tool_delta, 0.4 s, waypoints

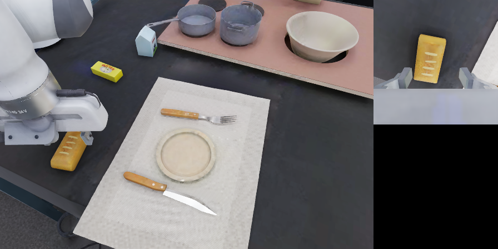R -254 418 265, 0 100 1, 100 0 0, 75. Camera 481, -2 81 58, 100 2 0

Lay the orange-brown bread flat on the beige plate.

R506488505500500521501
